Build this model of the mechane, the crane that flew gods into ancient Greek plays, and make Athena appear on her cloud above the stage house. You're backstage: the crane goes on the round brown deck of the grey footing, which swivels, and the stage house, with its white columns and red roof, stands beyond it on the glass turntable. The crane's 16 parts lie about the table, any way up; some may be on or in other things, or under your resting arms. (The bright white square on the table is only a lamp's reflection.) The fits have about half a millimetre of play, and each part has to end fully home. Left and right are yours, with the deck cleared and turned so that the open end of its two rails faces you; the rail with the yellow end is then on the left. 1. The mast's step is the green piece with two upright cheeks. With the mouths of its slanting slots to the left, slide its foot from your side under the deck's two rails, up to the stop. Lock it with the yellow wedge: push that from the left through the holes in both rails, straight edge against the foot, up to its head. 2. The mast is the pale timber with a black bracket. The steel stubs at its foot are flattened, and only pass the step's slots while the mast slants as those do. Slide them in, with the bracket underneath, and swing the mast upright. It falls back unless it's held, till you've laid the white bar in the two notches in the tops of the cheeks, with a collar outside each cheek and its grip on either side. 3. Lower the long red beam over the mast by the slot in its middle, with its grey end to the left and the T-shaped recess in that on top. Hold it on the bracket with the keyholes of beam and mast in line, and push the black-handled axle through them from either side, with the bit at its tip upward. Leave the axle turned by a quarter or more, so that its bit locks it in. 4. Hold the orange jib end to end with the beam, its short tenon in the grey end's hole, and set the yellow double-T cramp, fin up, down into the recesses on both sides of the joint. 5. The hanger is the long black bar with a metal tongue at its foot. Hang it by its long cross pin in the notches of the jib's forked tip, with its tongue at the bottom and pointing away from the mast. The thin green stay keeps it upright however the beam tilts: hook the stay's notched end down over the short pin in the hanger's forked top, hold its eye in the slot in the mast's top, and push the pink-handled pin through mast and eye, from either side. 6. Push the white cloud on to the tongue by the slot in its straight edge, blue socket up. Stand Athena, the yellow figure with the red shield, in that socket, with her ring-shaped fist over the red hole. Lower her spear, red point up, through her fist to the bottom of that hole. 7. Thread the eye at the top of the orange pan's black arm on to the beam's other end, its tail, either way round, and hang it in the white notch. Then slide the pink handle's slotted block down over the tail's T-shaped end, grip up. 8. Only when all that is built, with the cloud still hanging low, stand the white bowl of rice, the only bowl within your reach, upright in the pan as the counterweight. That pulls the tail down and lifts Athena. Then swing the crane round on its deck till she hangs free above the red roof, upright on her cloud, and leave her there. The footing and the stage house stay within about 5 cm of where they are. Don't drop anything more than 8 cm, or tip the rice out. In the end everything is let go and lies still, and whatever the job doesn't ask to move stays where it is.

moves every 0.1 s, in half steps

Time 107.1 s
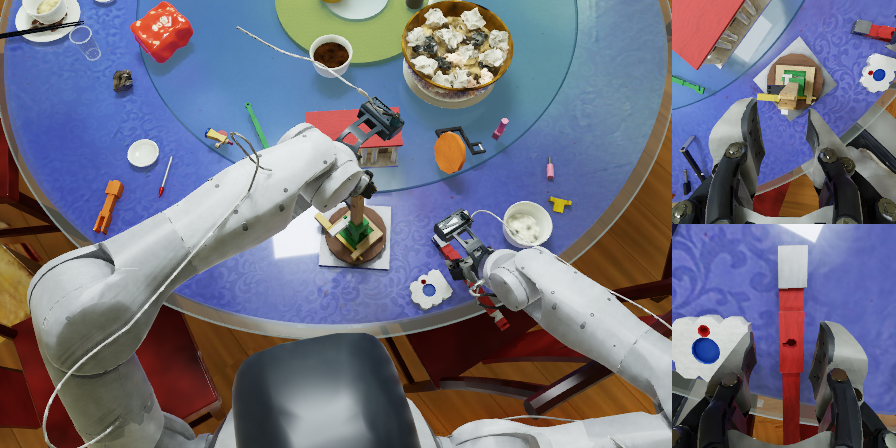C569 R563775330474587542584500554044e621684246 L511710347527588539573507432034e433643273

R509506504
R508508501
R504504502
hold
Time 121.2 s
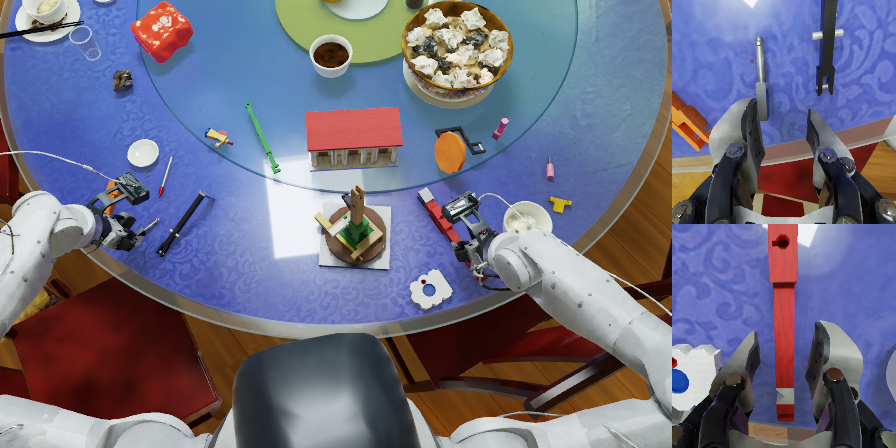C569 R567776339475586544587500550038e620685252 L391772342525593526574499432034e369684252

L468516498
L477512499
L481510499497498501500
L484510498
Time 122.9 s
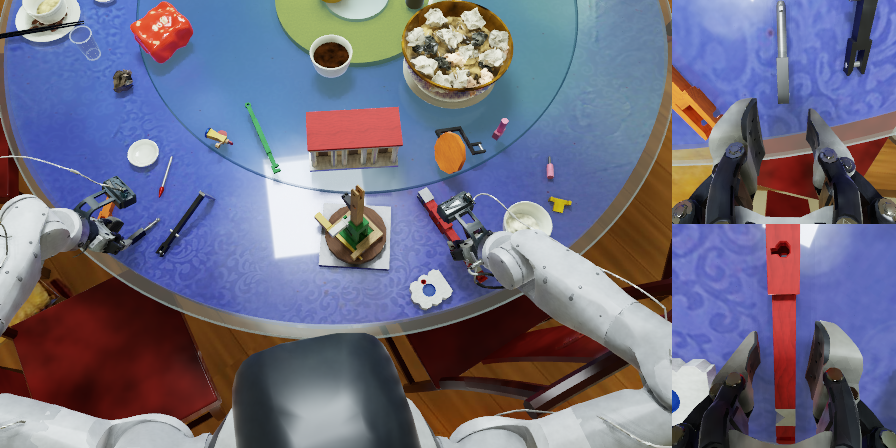C569 R566781342475586544587500550038e618685257 L383775341524594525574499433034e369686253

R496514509
R497516507
R496514505
R495512507
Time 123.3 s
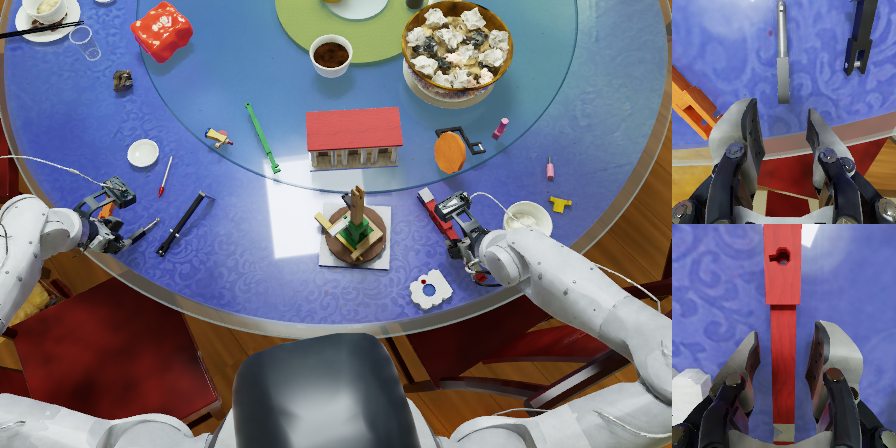C569 R565783343475586544586500551038e617686260 L383775341524594525574499433035e369686253

R495512507
R498512506
R498508504500500500462
R499502502500500500462
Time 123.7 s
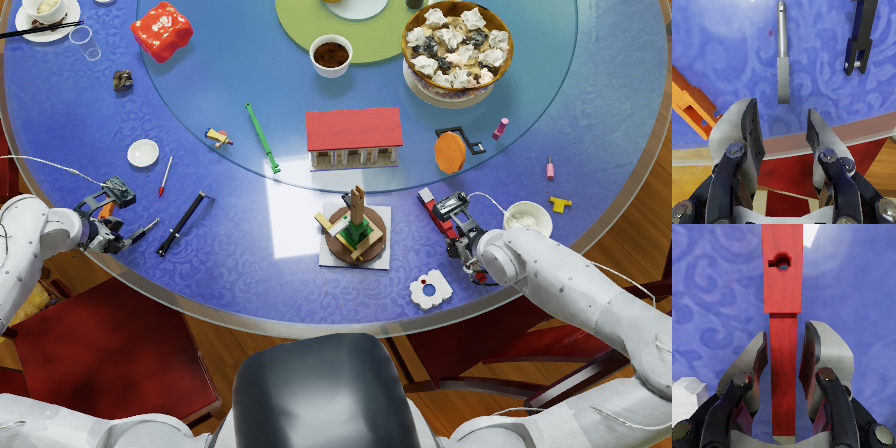C569 R565785344475586543586500551022e616686262 L383775341524594525574499433035e369686253

R499500502500500500475
R499500502500500500482
R499500502500500500482
R500500500500500500482
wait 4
L505516504
L508528507
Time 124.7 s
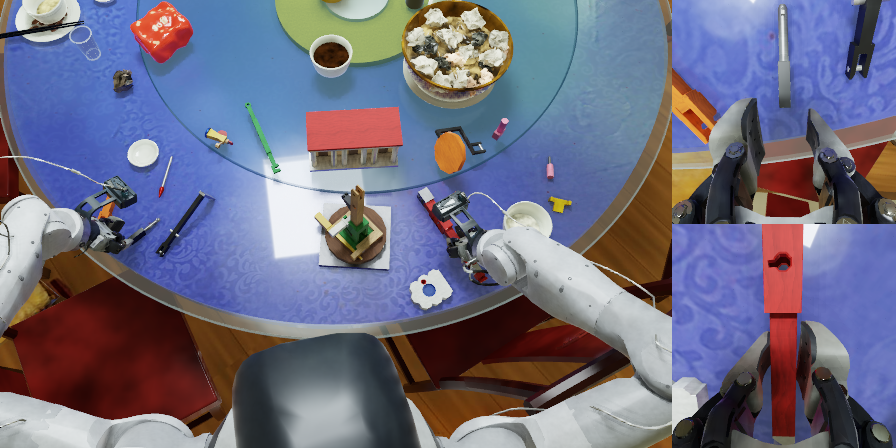C569 R564785344475586544586499551019e616686262 L384777342525593526574499433035e369686254

L507532505
L503520503
L503516503
L505516504
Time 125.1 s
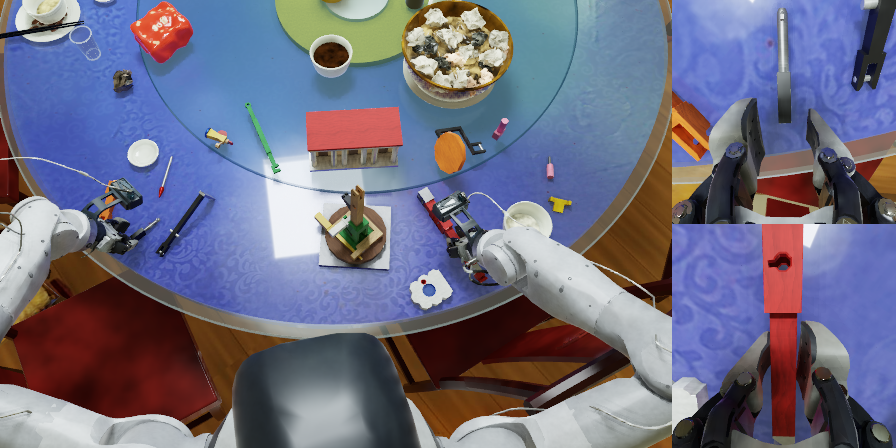C569 R565785344475586544586499551019e616686262 L385781343525593526574499433035e371686257

L503516503
L503514503
L503508503
L504508502
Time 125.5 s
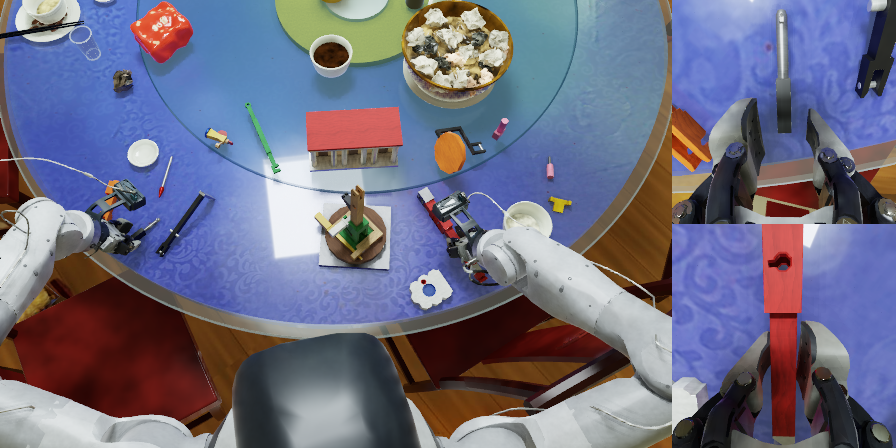C569 R565785344475586544586499551019e616686262 L385783343525594525574499433035e371687259

L503510503
L503512503
L501508503499500502465
L502504501499500502465
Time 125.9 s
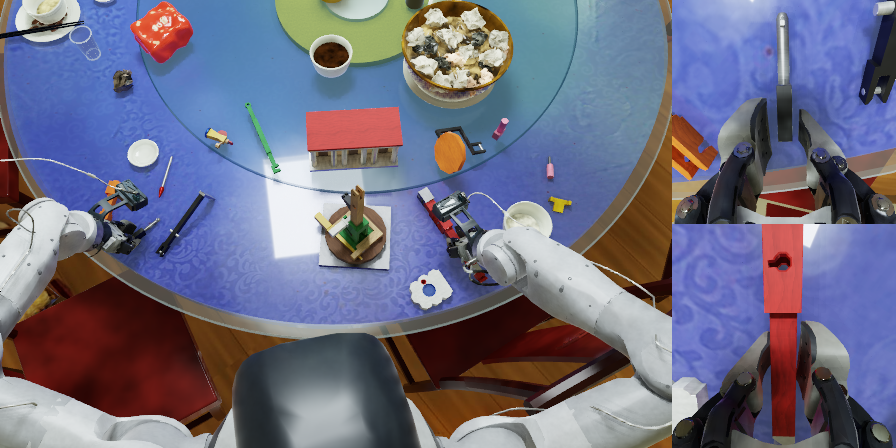C569 R565785344475586544586499551019e616686262 L386785344524594525574499433016e372687260

L502502501499500502479
L503502499500500500490
L503502499500500500490
L501502498500500500490
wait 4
R500478500 L501478498
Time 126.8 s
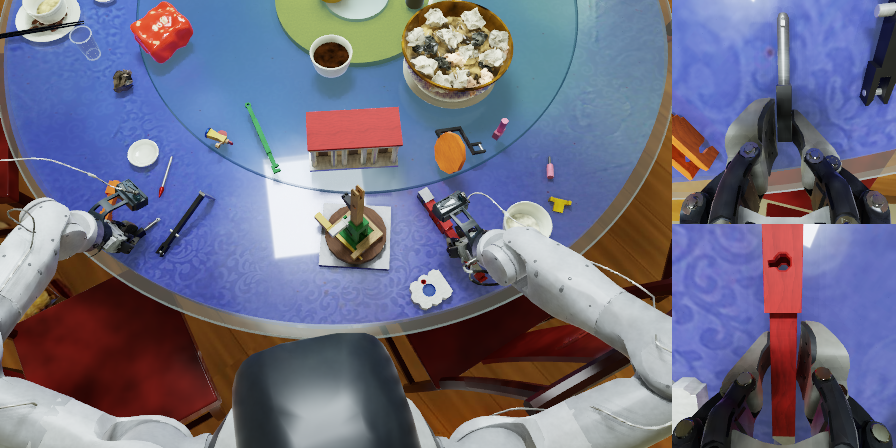C569 R565785344475587543586500551019e616686261 L385784344524594525574499433011e372687259

R500456500 L500456500
R498440504 L502442505
R499440502 L502440505
R491452501496500509490 L532456500
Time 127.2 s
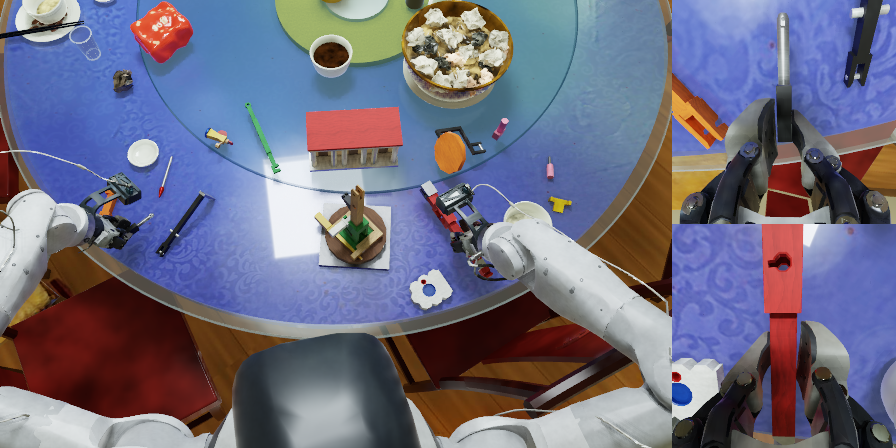C569 R564775343474587542586501551019e617683257 L386775343523594525575499434011e370685255

R481464499489498517490 L562472495503502497490
R483468504488498519490 L578480489504504495490e491512481
R491478507495500511490 L551486493e493514486
R490480503494500510490 L552486493
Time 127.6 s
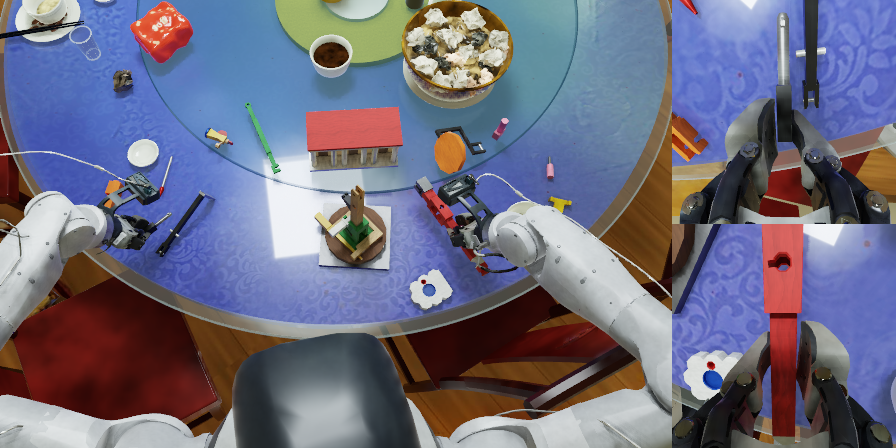C569 R561769343464587535585514551019e617683257 L397771342525593527574499433011e369686252

R482476497487500516490 L560486490501502498490
R484470502488500519490 L576482488503506497490
R490480503493498512490 L551486493
R490482503493498512490 L551486491
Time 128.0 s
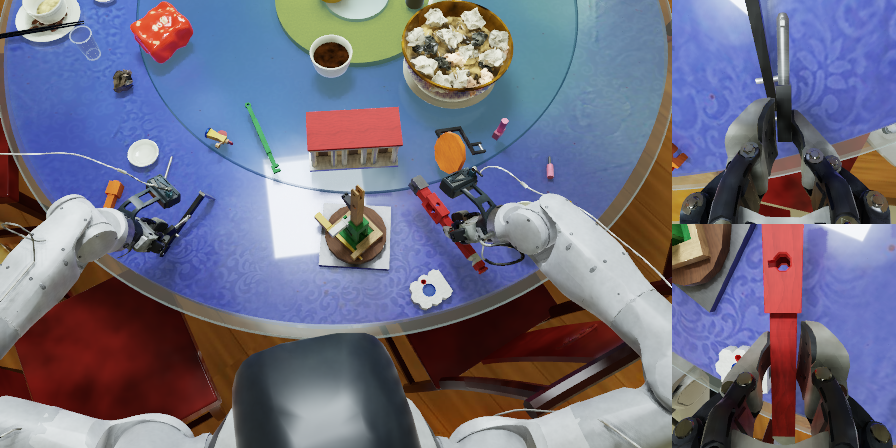C569 R557764342454584528582528551019e617683258 L409769339526593527573500432011e369685252

R483476499489500517490 L562484491502500496490
R482470501489500517490 L576482488504504495490e500506504
R490480503494498510490 L549486492e499508502
R490482503491498511490 L551488491
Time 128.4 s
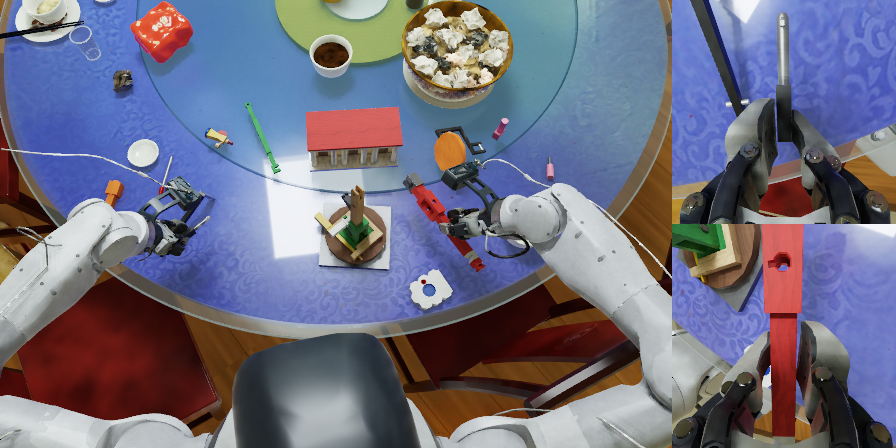C569 R554760341445581521577540549019e616683259 L420766338528592529573500431011e369685253

R484476498487498516490 L563486489501502498490
R482472501489498517490 L575484485501506498490
R488482502494500510490 L549488492
R488482502493500512490 L551486493503502499490e504504512
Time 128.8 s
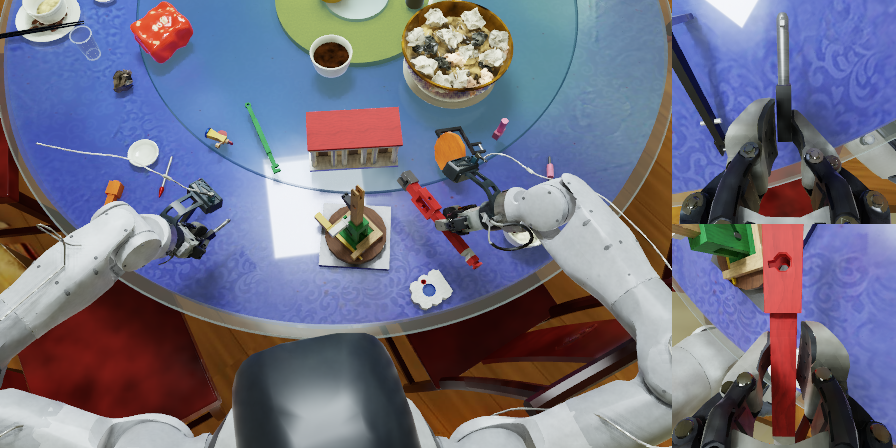C569 R551755341436576514572552546019e615684261 L432764336529591529572499430011e371683256

R484476498487498516490 L562484491503502497490e506504518
R482472501486498518490 L578484484502506496490
R488482502493500512490 L549490490
R490484503494500510490 L549488490503502499490
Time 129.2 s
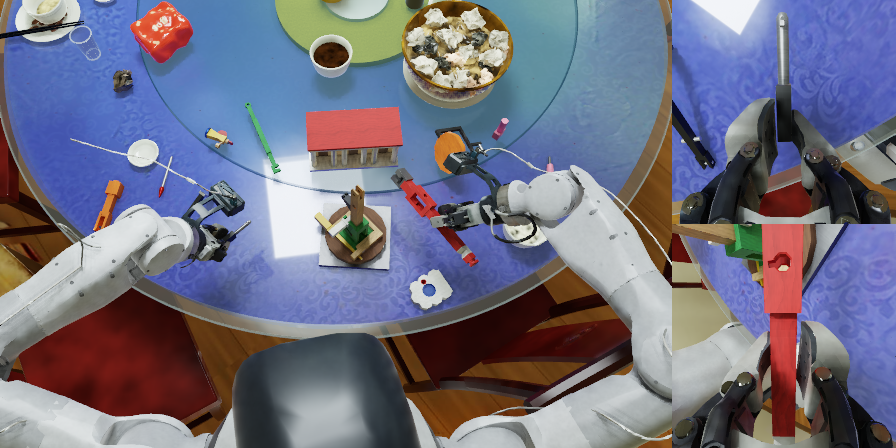C569 R547750340428569507565563542019e614685264 L443762334530591530571499430011e373682260

R484476498489498517490 L563486489503500497490
R481472499488498519490 L578484484502506496490
R488484502491500511490 L549490490
R488482502491498511490 L549490492e512504524
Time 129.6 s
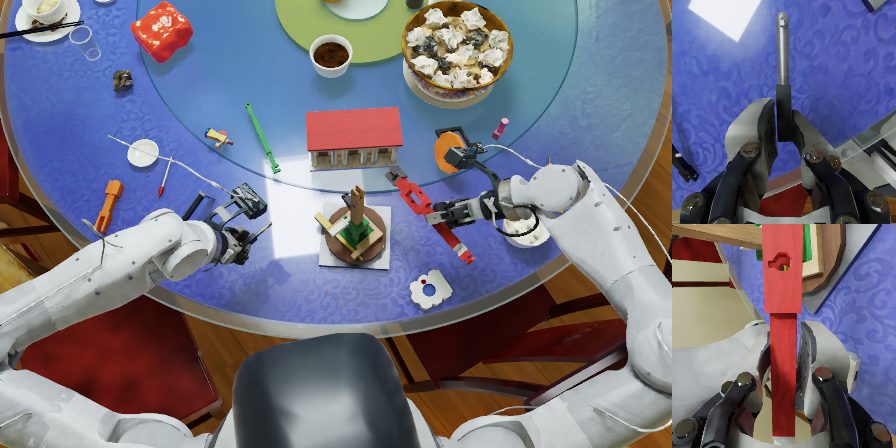C569 R544746340421561501557573537019e613686266 L454759332532590531570499429011e376680265

R484474498489498515490 L560486490503502499490e518504531
R483472499489498517490 L578482484503504497490
R489482500491498511490 L552490489
R488484502491500511490 L550490488501504498490
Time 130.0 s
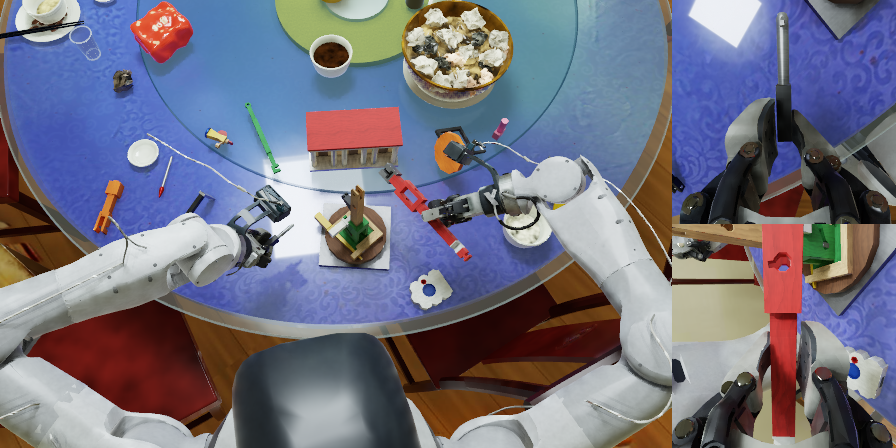C569 R541741339415553495549581532019e612687269 L466757330533589532570500428011e381680271

R483476499489500517490 L561488488
R481474499488498519490 L575484485503504497490
R487484499491498511490 L549488490e522504526
R487484499491498511490 L550490488e522508526
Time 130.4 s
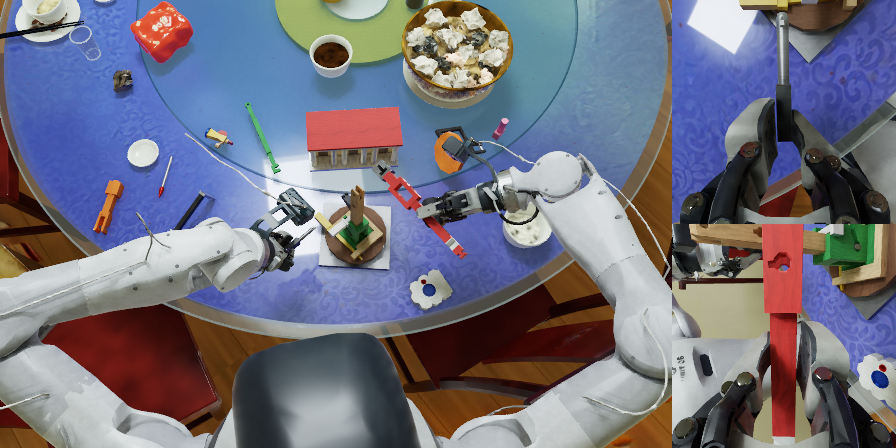C569 R537736339410542491539589525019e611689271 L477754327534588533569500428011e386678277

R484474498489498517490 L563486489501502498490
R481472499486498518490 L575482485502504496490
R489484500491500511490 L549488492
R489484500493500512490 L549490490503504499490
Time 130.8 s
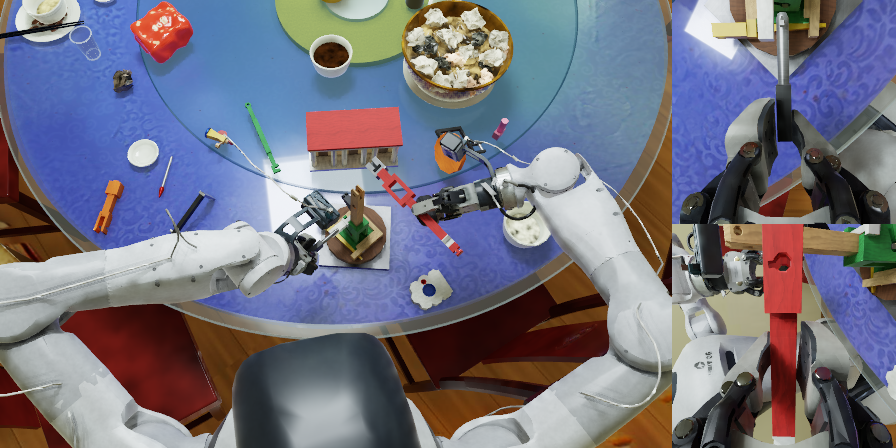C569 R534731338406531487529594519019e610691273 L489752325536587533568500427011e393678283

R484474498489498517490 L562488491
R481472499486498518490 L575484485502504496490
R487484499491498511490 L549488492e531510524
R484476498489498515490 L519494497e511512511
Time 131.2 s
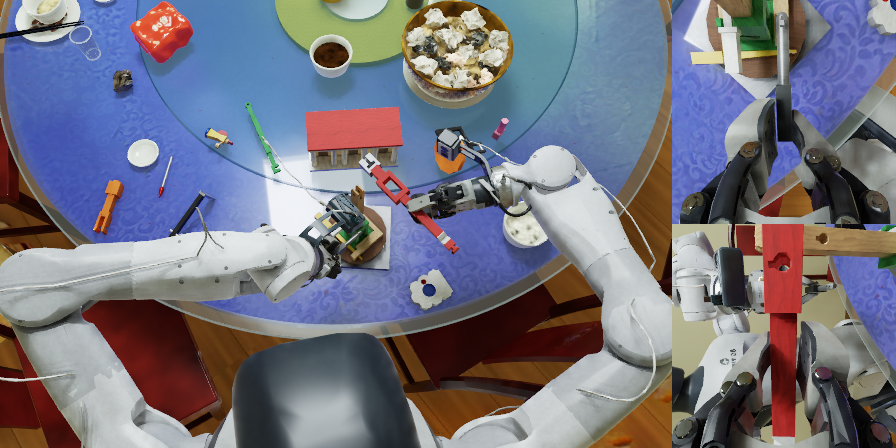C569 R531726338403519484518598511019e609693275 L499750323538586533567500425011e400678288

R475460498481498525490 L504498500
R462464493482496523490
R458478491489498517490
R461482490492498514490
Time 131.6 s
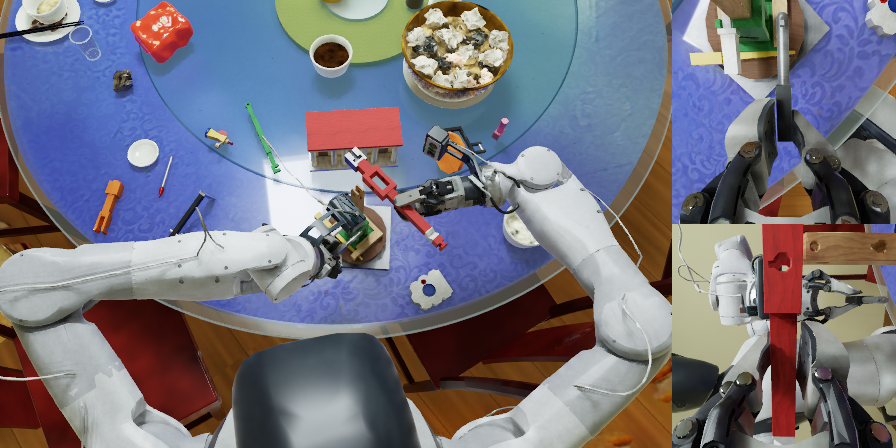C569 R524719337402503481503600501019e608695277 L500749323538586533567499426011e400678289

R475488492494498508490
R478496495
R478498495
R479500494
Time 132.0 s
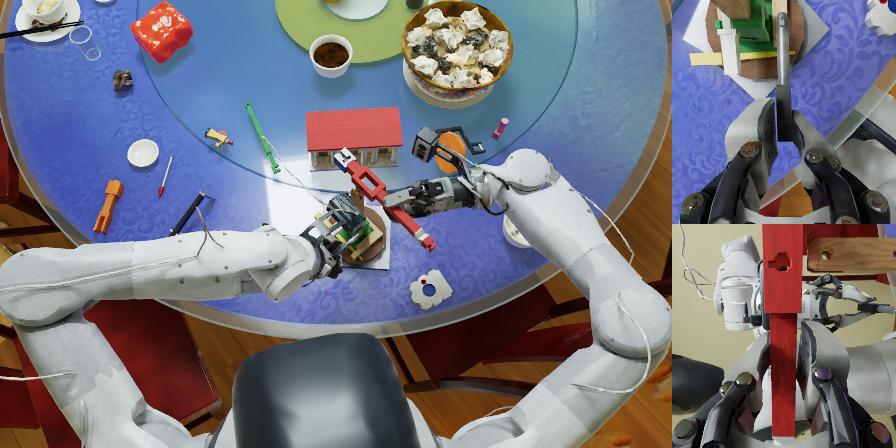C569 R519719336402500481501600499019e607695278 L500749323538586533567499426011e400678289

R483498495
R484498496
R487498495
R487498495
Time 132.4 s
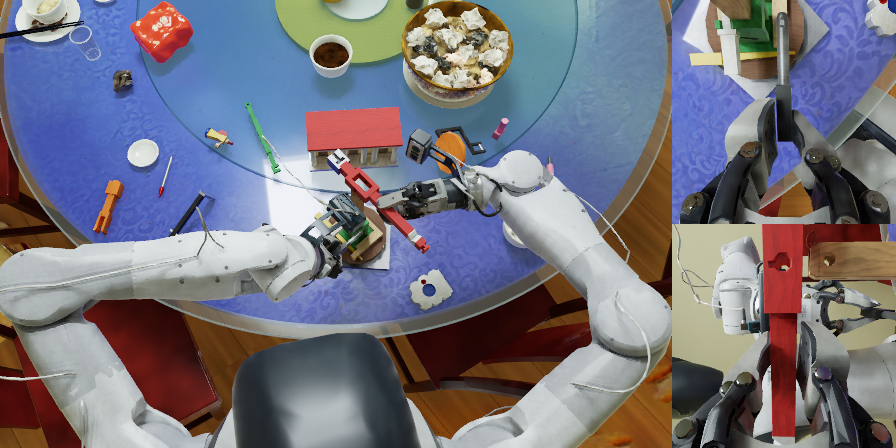C569 R516719335402500481500600498019e607695279 L500749323538586533567499426011e400678289

R486498497
R491498496
R496498498
hold
